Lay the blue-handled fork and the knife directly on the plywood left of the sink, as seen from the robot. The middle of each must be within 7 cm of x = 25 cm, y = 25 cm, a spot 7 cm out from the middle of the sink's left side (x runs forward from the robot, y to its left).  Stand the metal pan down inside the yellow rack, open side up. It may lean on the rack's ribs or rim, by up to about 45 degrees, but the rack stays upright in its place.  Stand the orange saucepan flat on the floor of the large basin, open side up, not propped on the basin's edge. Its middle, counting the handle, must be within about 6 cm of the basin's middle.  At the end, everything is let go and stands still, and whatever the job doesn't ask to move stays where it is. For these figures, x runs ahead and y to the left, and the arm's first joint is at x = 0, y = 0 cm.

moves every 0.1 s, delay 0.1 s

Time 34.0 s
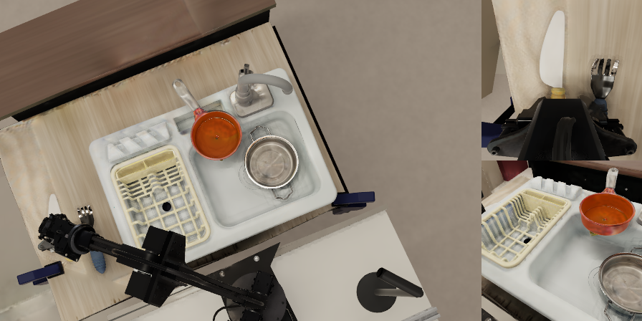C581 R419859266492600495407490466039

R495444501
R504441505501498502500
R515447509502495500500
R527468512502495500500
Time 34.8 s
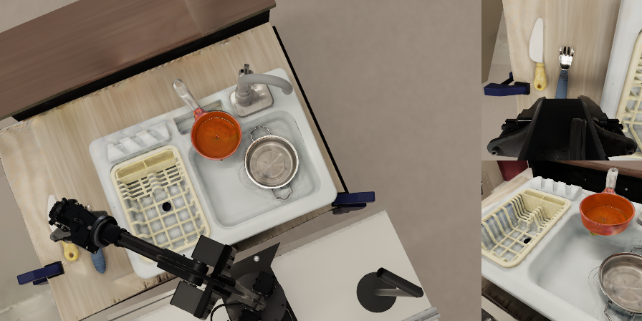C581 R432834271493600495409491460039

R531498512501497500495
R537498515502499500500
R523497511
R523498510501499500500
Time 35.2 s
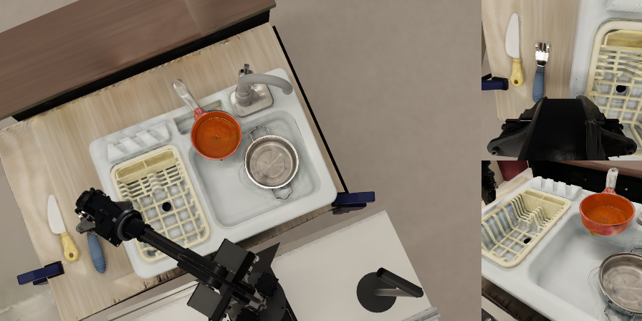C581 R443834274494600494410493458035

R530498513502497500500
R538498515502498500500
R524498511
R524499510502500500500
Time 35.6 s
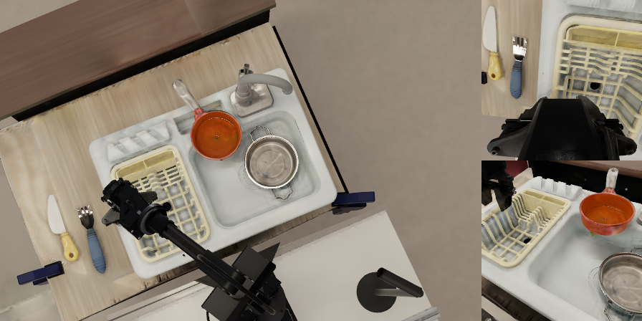C581 R454834278495600494411493454035

R531499512502498500500
R538498515502499500500
R524498510
R524499509502499499495
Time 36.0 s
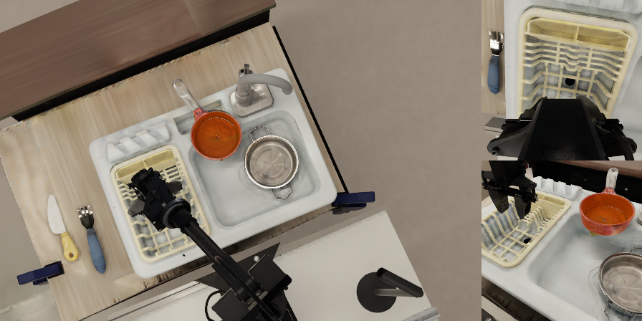C581 R465834282495600495412494452035

R531498511502497499495
R539498514502499499500
R525499509
R525499508502500499500
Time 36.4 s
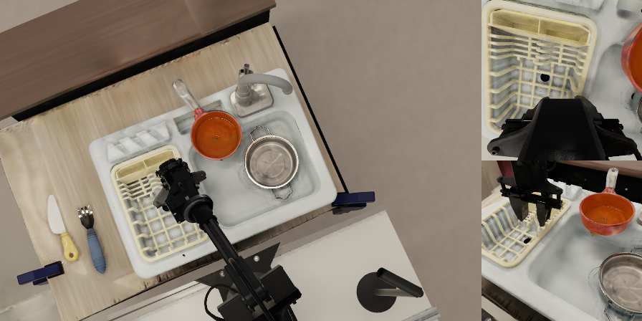C581 R476834286496600496414495449031

R532499510502497499500
R539499513502499499500
R525499507
R524501506501500499500
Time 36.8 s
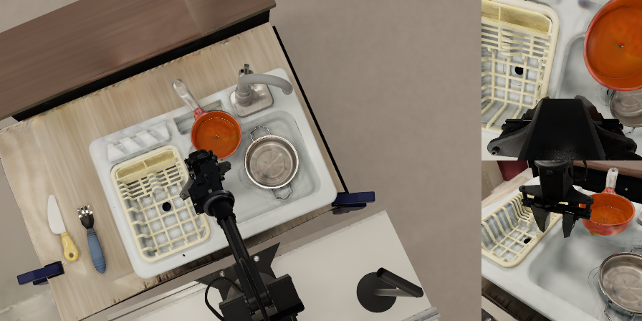C581 R487834289497600497416496446031

R527503508501497498500
R530504509
R524504506501500499500
R517503505
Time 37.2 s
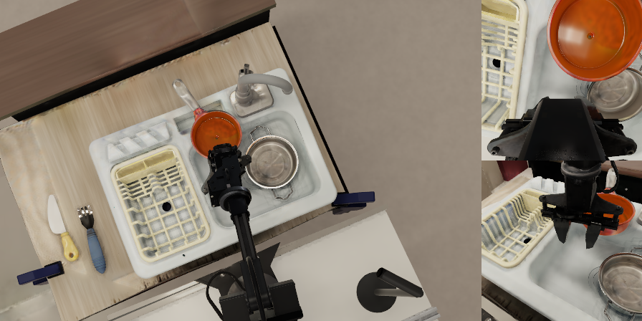C581 R495834292498600498418497443031

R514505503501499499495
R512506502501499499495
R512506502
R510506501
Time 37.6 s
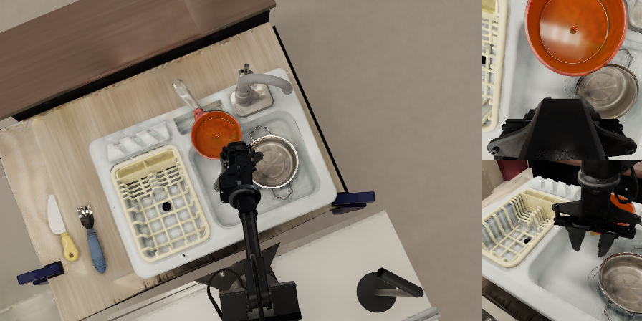C581 R500836293498600500419498442026

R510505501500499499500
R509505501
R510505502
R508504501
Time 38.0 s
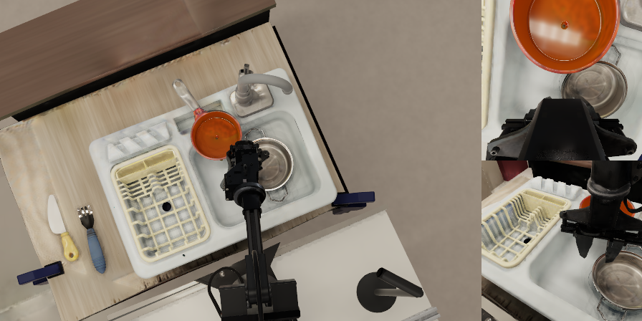C581 R502837294498600500419499441026

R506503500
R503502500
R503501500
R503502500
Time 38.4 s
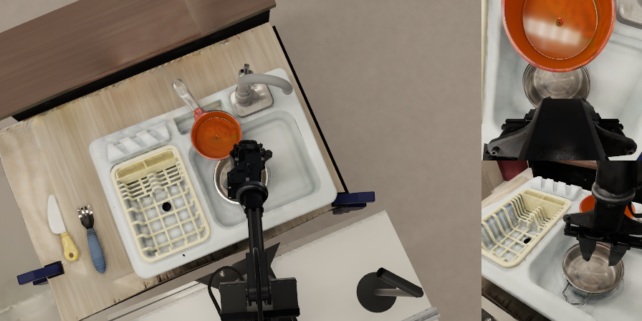C581 R503837294498600500419499441026

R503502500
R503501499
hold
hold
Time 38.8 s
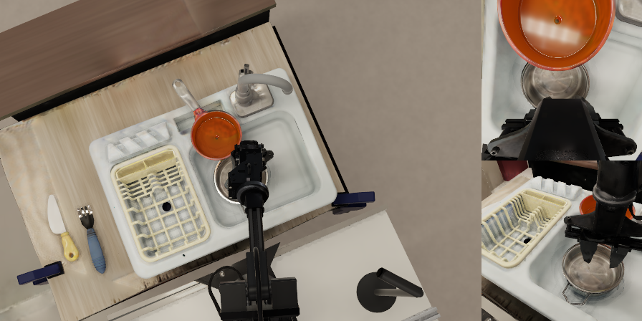C581 R504838294499600500419499441026

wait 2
R504501501500508500500
R508504502500516500500
R510505502500520500500
R510505501499520500500
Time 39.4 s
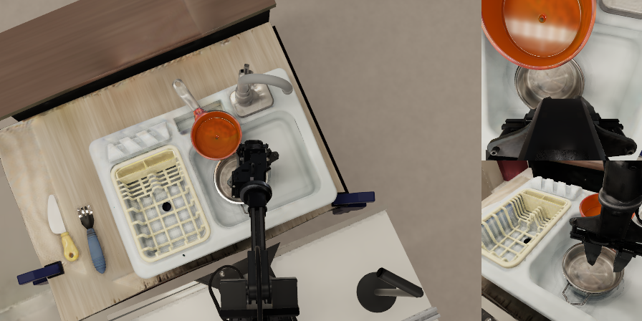C581 R506839295499600501411499455026

R509505501499520500500
R509506502500520500500
R508508502500517500500
R507509501500514500500
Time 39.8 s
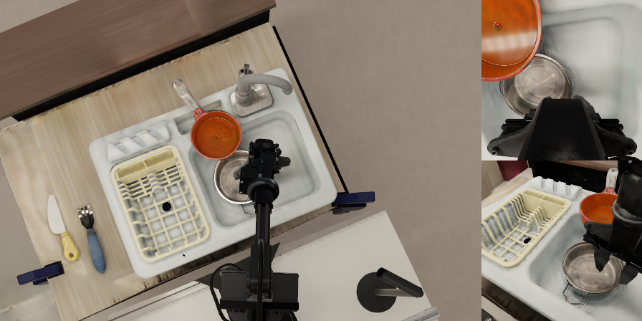C581 R510841296499600501402500481026

R504517500499508500500
R502523500499503500500
R501519498
R500511497
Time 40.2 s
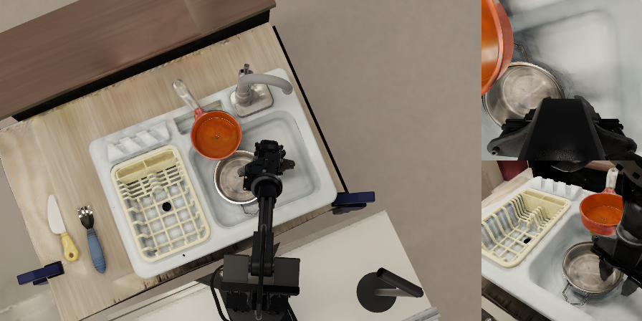C581 R511848296500600501401500487026

R499504499500501500473
R499502500500501500473
R499501500499501500487
R499501500499500501491
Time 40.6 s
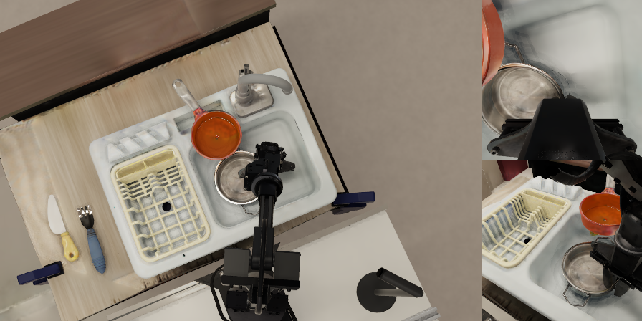C581 R512849296500600501401500488009

R499501500499500501491
R499501499499501500491
R501495501500502500491
R503490502
R509492501500510500491
R513494498500518500491
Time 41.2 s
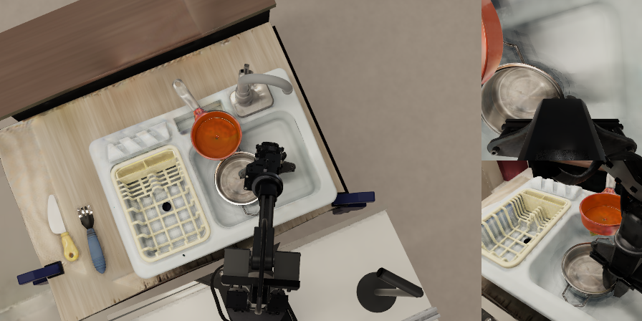C581 R513849295500600499400499493009

R515495498500521500491
R515495498500520500491
R515494498501520500491
R514494498501520500491
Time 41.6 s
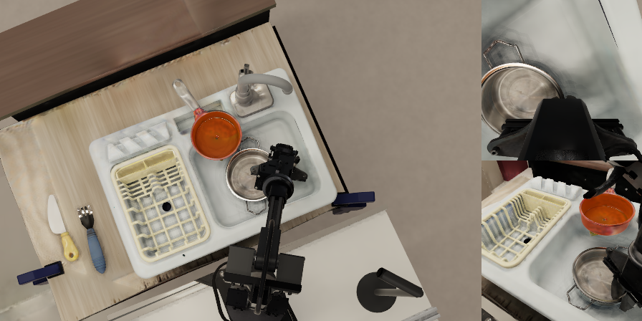C581 R518848293499600498402500522009

R510486499501514500491
R507477500501508500491
R503458502502504500491
R500443503503501499491
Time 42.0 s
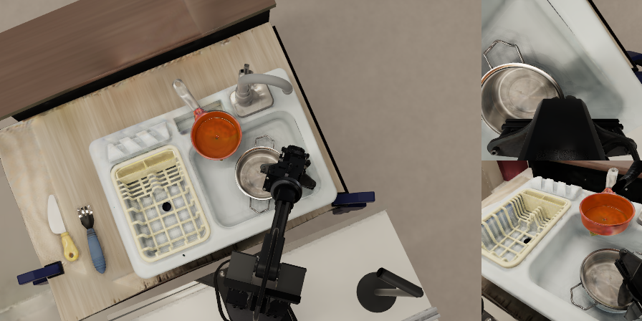C581 R521842291498600495407500536009

R493447501502502499491
R487457498500504499491
R490475498
R496488501
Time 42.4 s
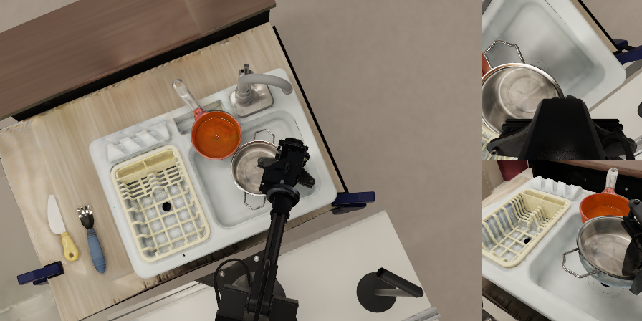C581 R518827291498600494408501540009

R500494501
R500494501
R500495501
R500494501
R499495502
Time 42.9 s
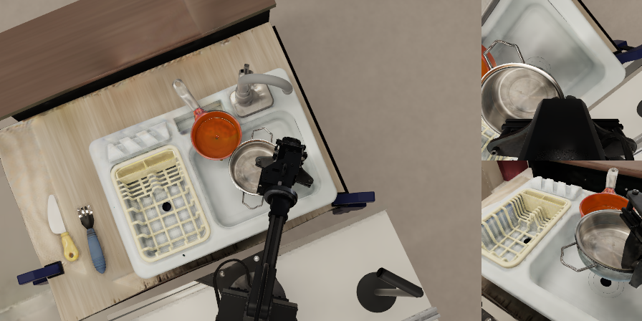C581 R518826291498600494408501540009

R500497501
hold
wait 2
R491501491500501500491
R483502483499501500491
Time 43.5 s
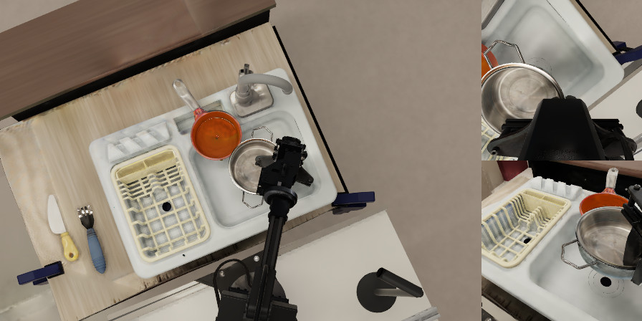C581 R517824291499600496409501541009

R476503477499501501491
R473506474497502501491
R471506473497501501491
R480504482
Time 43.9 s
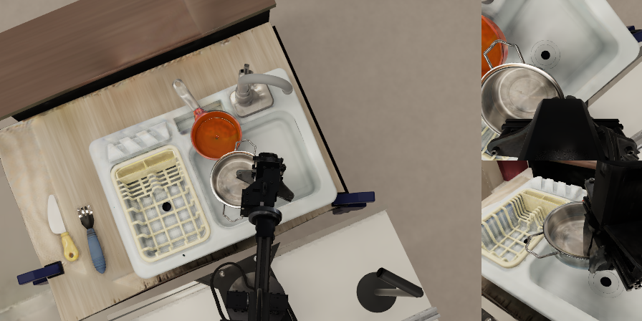C581 R507825283499600495410501543009

R479504484497500501491
R472505483496503501491
R466506480496501501491
R478505485
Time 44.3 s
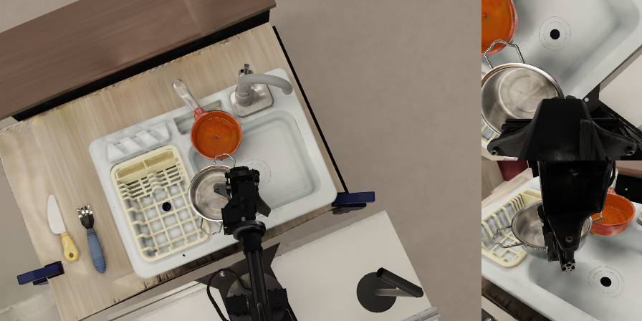C581 R497826277500600493411503546009

R476504488497500501491
R468504489497502501491
R462505487497500502491
R475505491497500502491
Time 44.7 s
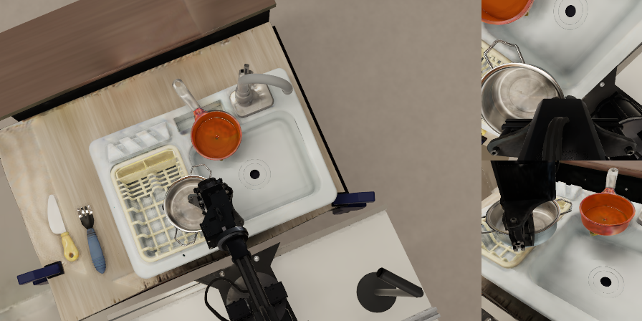C581 R486826273499600491412504547009

R480515494496501501491
R480521496497503501491
R480523494496502501491
R486518495497502501491
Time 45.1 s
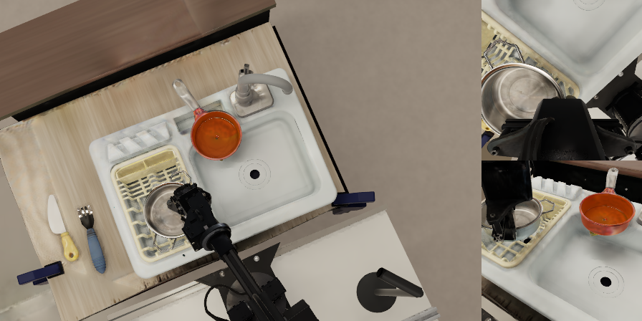C581 R478831272497599490412503548009

R493517496
R498517496
R500517496
R500515497
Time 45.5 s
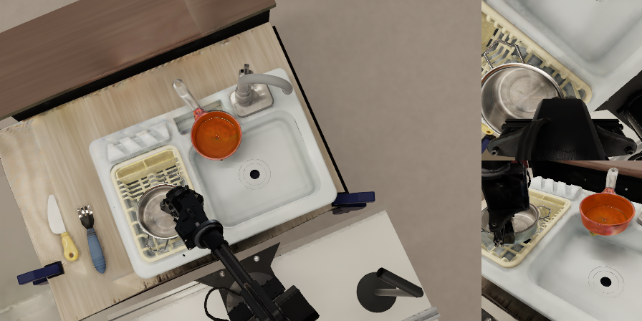C581 R476835272497599489413502548009

R500513497
R500512497
R500512497
R500510497
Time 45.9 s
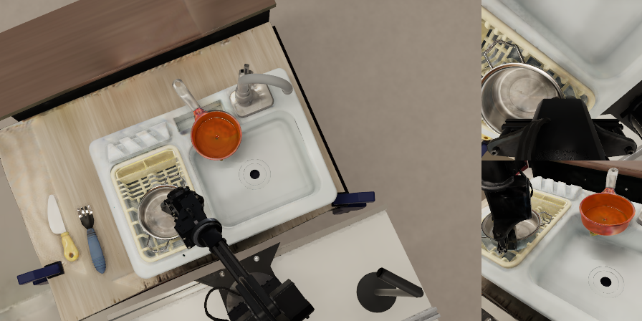C581 R476839272497599489413503549009

R500507497498501500514
R500505497498501500512
R500505497498501500510
R500505497
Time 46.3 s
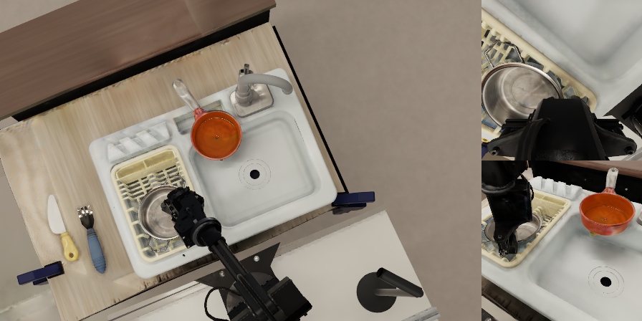C581 R476839272497599489413503549019

R500505497
R501504498
R500501499
R499499501
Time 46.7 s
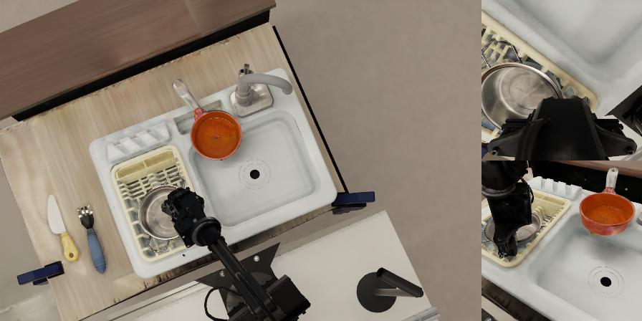C581 R476840271497599488414503550020

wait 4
R500489501
R501479502
R500470503502492500500
R499465504504486500500
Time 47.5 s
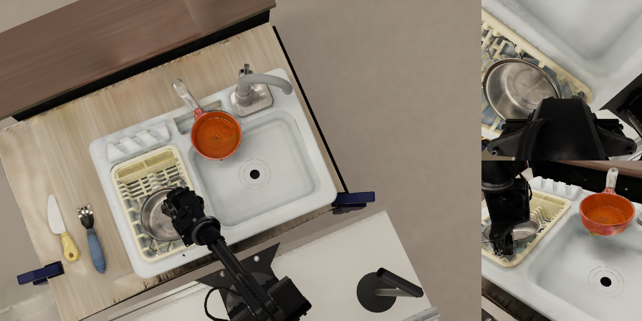C581 R476835270498599484412506547020

R500471509505483500500
R500477514506481501500
R501483523505481500505
R502486532505482500505
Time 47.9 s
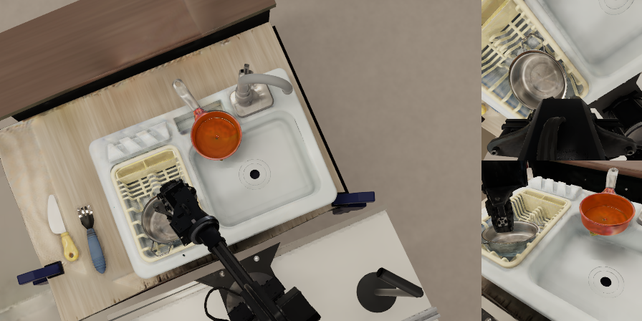C581 R475826275499599489402502521022

R503491538504485499505
R504496539503486498500
R503498529502491499500
R503499529503490499500
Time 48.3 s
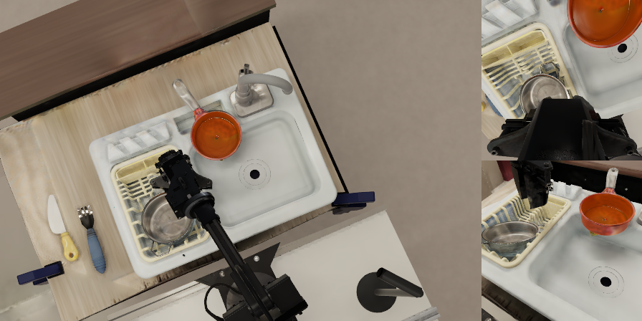C581 R476824288500600493400500502026

R503499535504485499500
R503499526503490499500
R503499526503490500500
R502498535504485501500
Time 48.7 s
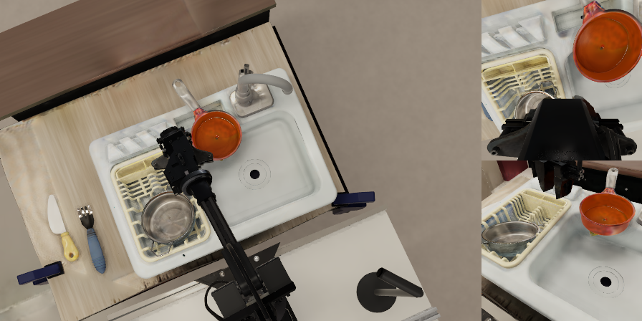C581 R476824297501600495402500482026

R503499528503491500500
R503500527503492500506
R502499533504487500506
R503500530504491500500
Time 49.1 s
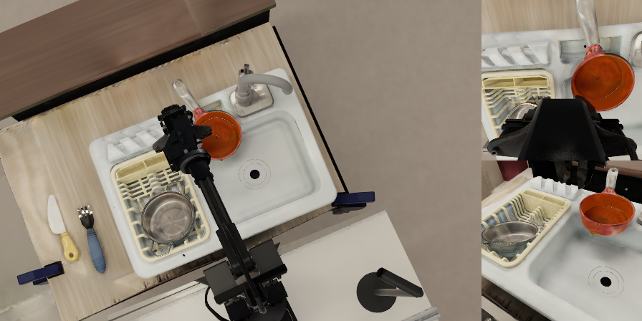C581 R476824307500600498405499467030

R504501526503492500500
R503501525503490500500
R503502524503491501500
R503502519502493500500
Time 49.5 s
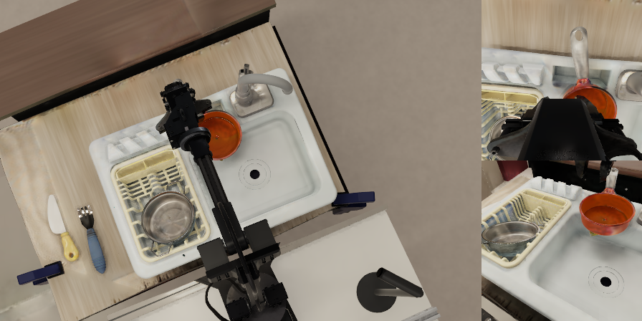C581 R477825317499600500412499452031

R503501516503495500500
R502501514502495501500
R502501512502496501500
R503501511502496500500
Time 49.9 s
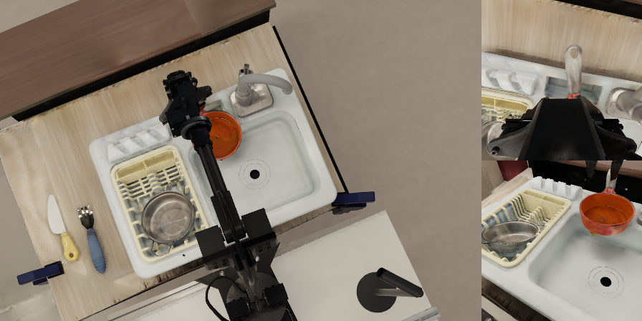C581 R477826322498600501416499445031

R502500510502496500500
R502500511503496501500
R502500511503497501500
R502500507
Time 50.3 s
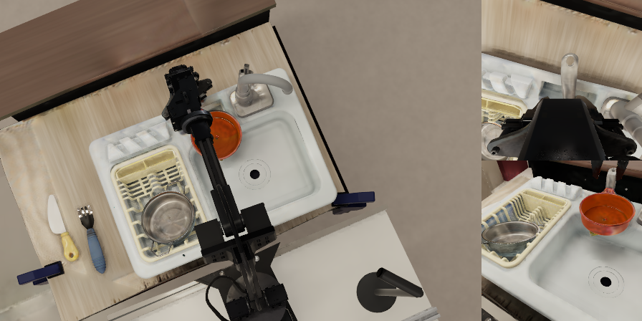C581 R478827324498600502420500440031

R501499504
R501497504
R501497504
R501498503
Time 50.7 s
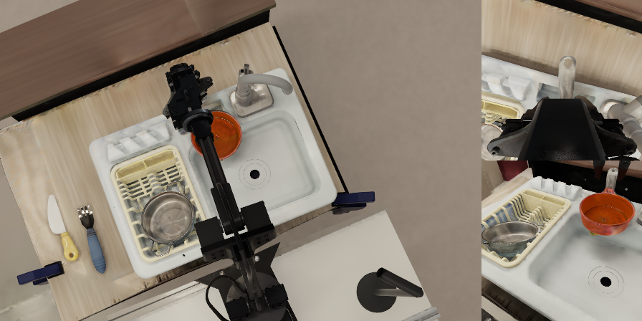C581 R478827325498600503420500440031

R501499502
hold
hold
R501508502
R502517503
